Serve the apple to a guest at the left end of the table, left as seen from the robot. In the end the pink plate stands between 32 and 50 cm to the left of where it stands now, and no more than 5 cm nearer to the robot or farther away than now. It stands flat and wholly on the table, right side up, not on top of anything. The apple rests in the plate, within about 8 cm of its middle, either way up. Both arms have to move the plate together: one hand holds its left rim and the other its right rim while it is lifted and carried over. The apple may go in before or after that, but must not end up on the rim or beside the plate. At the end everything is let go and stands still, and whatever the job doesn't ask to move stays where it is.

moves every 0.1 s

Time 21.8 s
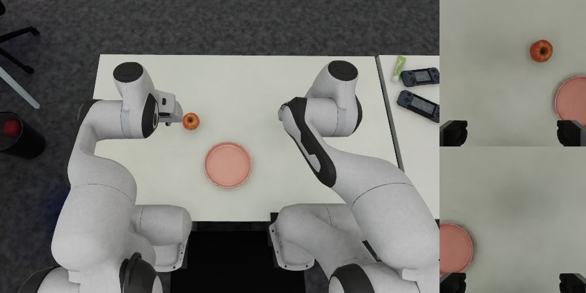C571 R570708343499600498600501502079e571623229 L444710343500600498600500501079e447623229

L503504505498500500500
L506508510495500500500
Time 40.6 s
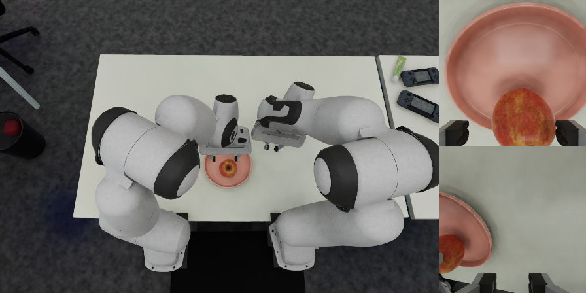C571 R548754334476585453597522491027e569618282 L503762327502588453600499502076e462623290

R465528492 L449492502499496493500
R476523496 L462495496499497494500
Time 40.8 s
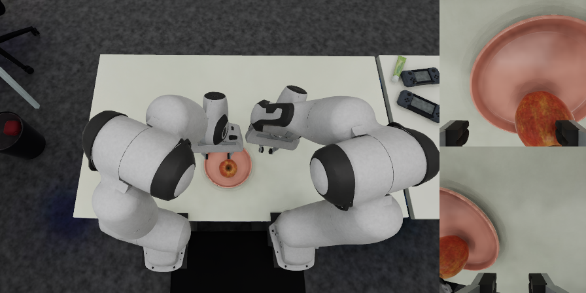C571 R544757332476585453597522491027e567619284 L495762329504588453600496503076e459622289

R479524496 L469501494499496493460
R481523497 L476504494500496493460
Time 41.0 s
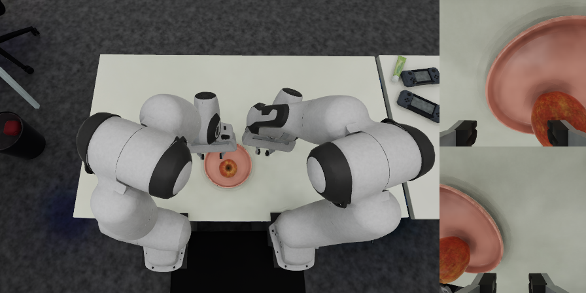C571 R541759331477585453597522491027e566619285 L491763328507588452600494504051e458622289

R481523496 L478506495501496493466
R485519497 L483504496501496494488
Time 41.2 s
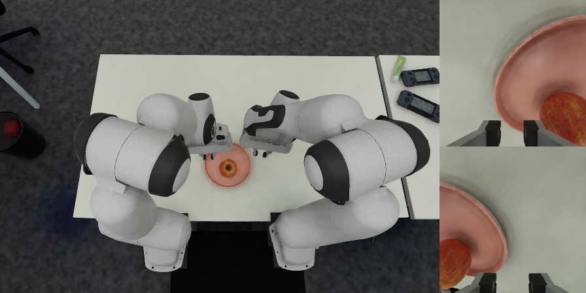C571 R539761330476585453597522490027e565620287 L487764328510587452600491505023e457622289

R487519497 L487506496501496494508
R489518498 L490507497501496494500
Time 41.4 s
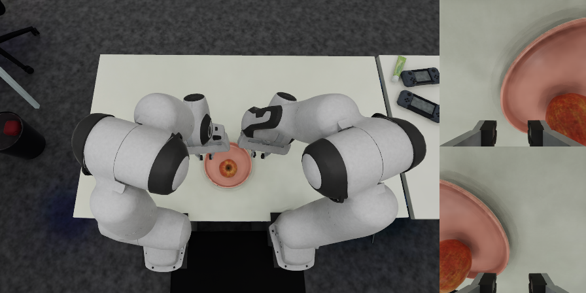C571 R538763329477585453597521490027e564621288 L485765328512587453599489506027e456622290

R490517498 L492509497501496495500
R491517498 L492509497500496495500
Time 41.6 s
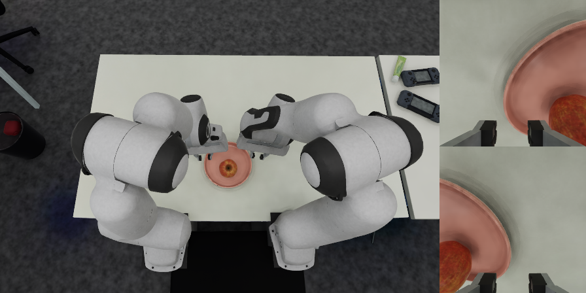C571 R537764329477585453597521490027e564621289 L484766328514587453599488507027e456622291

R491516498 L493509497500496495500
R492514499 L495508498500497496500
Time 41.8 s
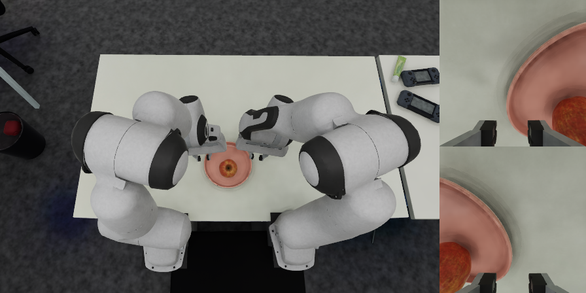C571 R536765328477585453597521490027e563621290 L483767328516587453599486508027e456622292

R493514499 L496508498500496495500
R494515499 L497508498501496494500
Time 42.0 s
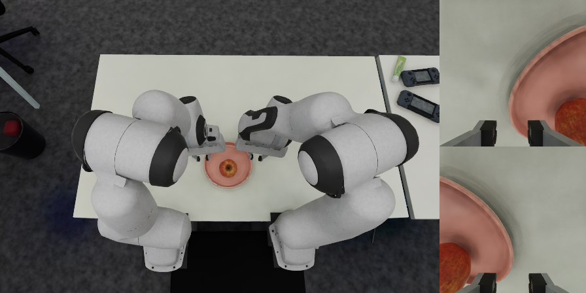C571 R535766328477585453597521490027e563622291 L483768328517587453598485508027e456623293

R494514499 L497507498501496494500
R495513499 L498505498501496496500
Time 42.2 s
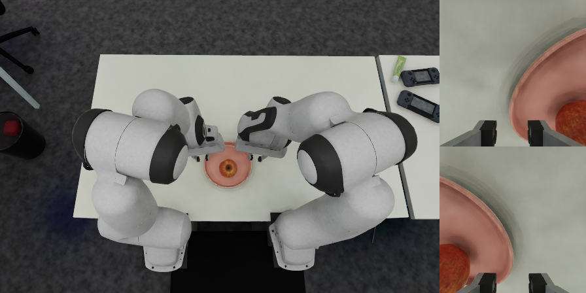C571 R535766327477585453597521489027e562622292 L482769328520586453598482509027e455623294

R495511500 L499503497500497497500
R496509501 L500501497500498498500
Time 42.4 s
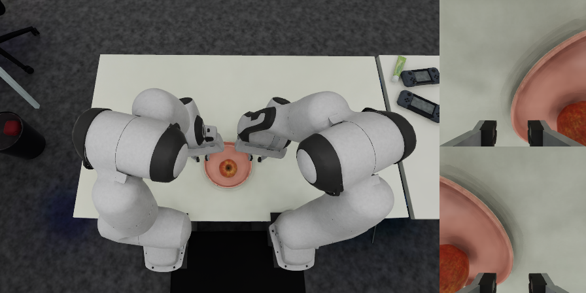C571 R535767327477585453597521489027e562622292 L482770328520586453598482510027e455623295

R496509502 L500500498
R496508502 L500500498501498498500
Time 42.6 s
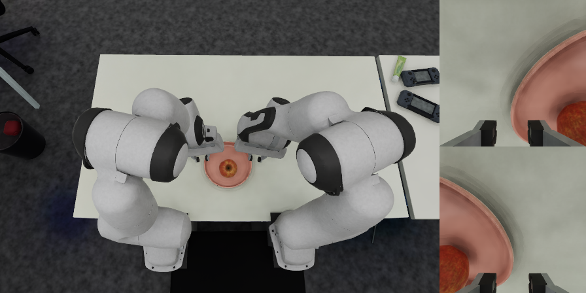C571 R535767327477585454597520489027e562622292 L482770328521586453598482510027e455623295

R496508501 L500500498
R497506501 L500500498
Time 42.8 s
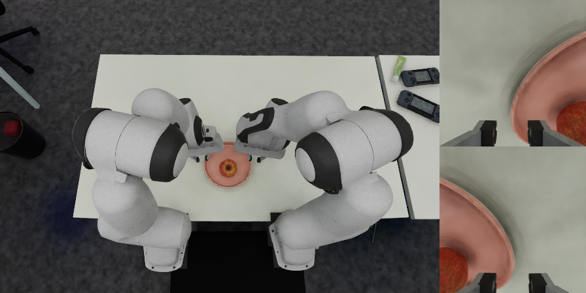C571 R534769327477586454597520490027e562623293 L482770328522586454597481511027e455623295

R498503502 L500499498
R499501503 L501499499
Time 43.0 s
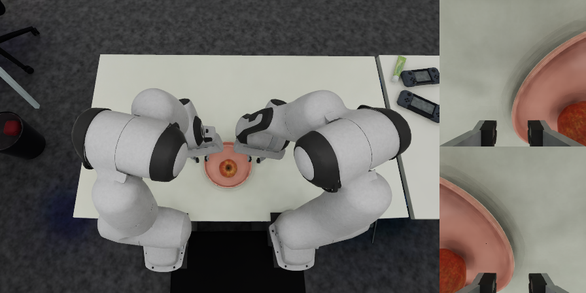C571 R534769327477586454597520490027e561623294 L482770328523586454597480511027e455623295

R499499503 L502498499
R500499503 L501498499
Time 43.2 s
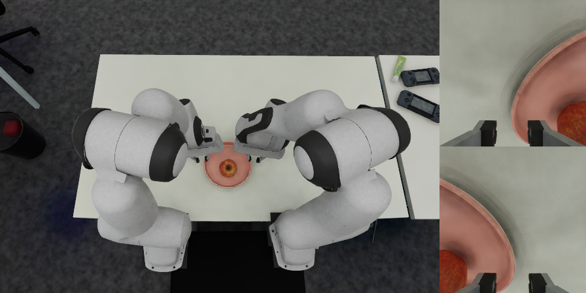C571 R534769327477586454597520490027e561623294 L482770327523586454597480511027e455623295

L501498500
hold
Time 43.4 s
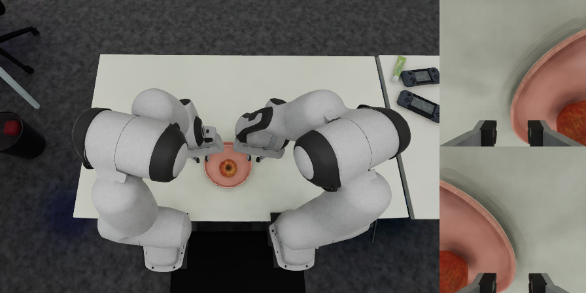C571 R534769328477586454597521490027e561623294 L482770327523586454597480511027e455623295

hold
hold
hold
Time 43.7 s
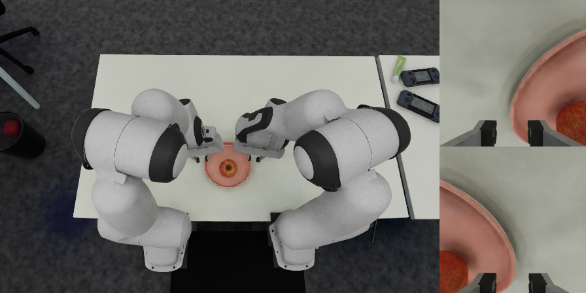C571 R534769328477586454597521490027e561623294 L482770328523586455597480511027e455623294

hold
hold
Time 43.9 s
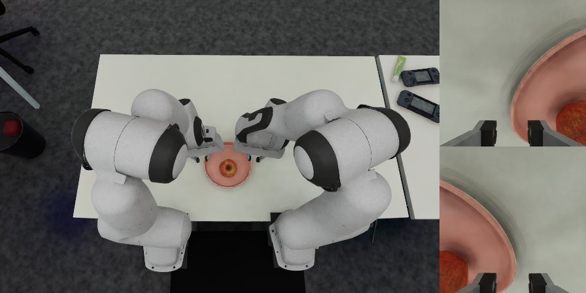C571 R534769328477586454597521490027e561623294 L482770328523586455597480511027e455623294

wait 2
R500505496 L501506497
R499510494 L502511494
R497514492 L504515492
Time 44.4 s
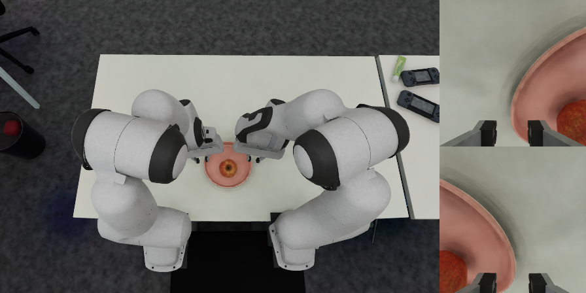C571 R534770327477585453597521490027e561624295 L482770327523586455597480511027e455623294

R497516491 L504518492
R496515492 L504519493
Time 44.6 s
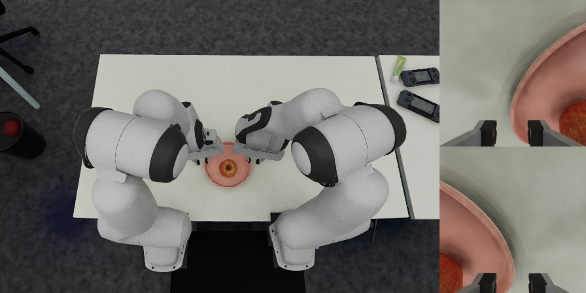C571 R534772326476585453597521489027e560625297 L482772325523586455597481512027e456624295

R495514492 L504518495
R495512493 L504517496
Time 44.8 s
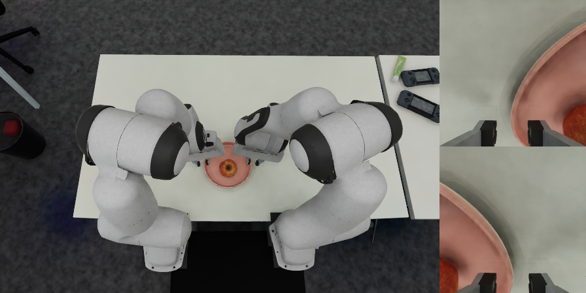C571 R533774325476585453597521489027e560626299 L483774324523586455597481512027e456624297

R496509495 L504514497
R496508495 L504514497
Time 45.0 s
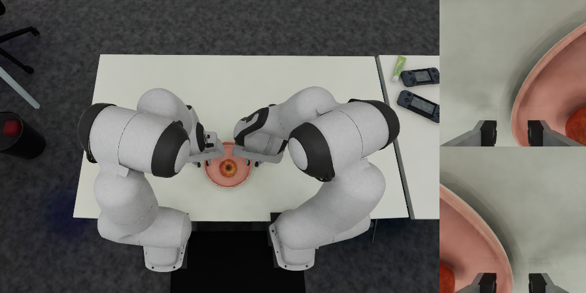C571 R533775324476585452597521489027e559626300 L483775324523586455597481512027e456625298

R496508495 L504514497
R496507495 L504512498
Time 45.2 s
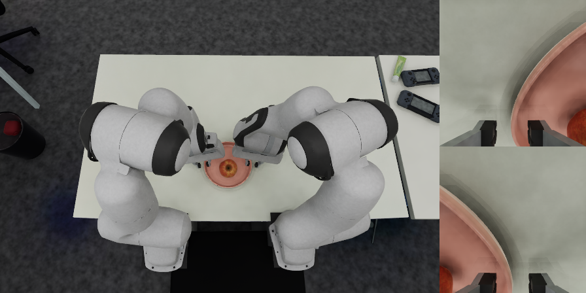C571 R533776324476585453597521489027e559627301 L483776323523586455597481512027e456626299

R496505496 L503510499
R497503497 L503508500
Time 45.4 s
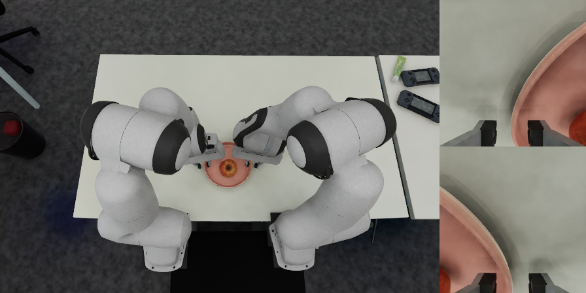C571 R533777324476585452597521489027e559627301 L483776323523586455597481512027e456626299

R497502498 L502507500
R497501499 L503506501
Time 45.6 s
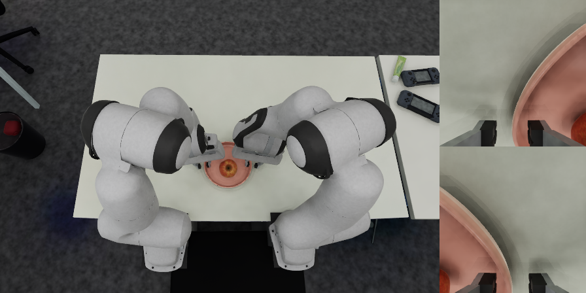C571 R533777324476585453597521489027e559627301 L483777323523586455597480512027e457626300

R497501499 L503505501
R498501498 L503503502
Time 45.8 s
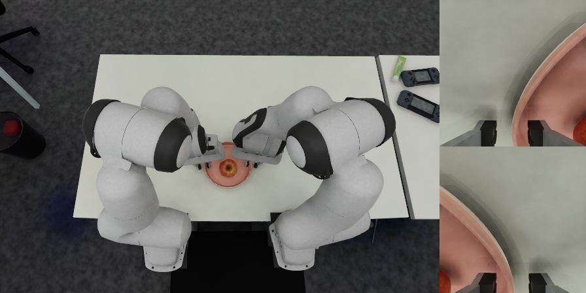C571 R532777324476585453597521490027e559627301 L484778322523586454597480511027e457627301

R499501497 L502501503
R500500498 L500500502
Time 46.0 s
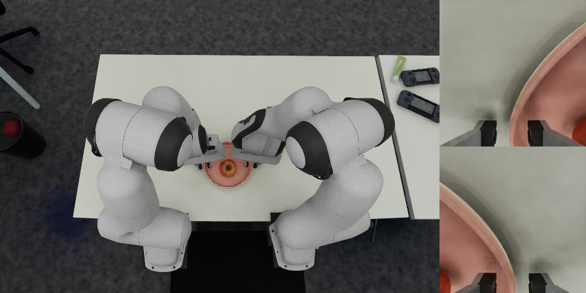C571 R532777323477586454597521490027e558627301 L484778323523586454597480511027e457627302

hold
hold
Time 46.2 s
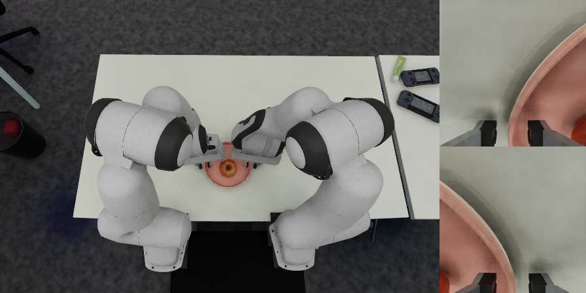C571 R532778323477586454597521490027e558627301 L484778323523586454597480511027e457627302

hold
hold
hold
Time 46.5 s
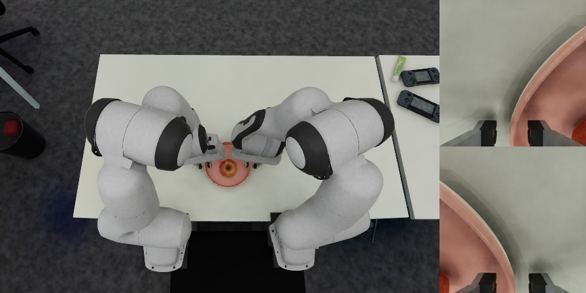C571 R532778323477586454597521490027e558627301 L484778323523586455597480511027e457627302

hold
hold
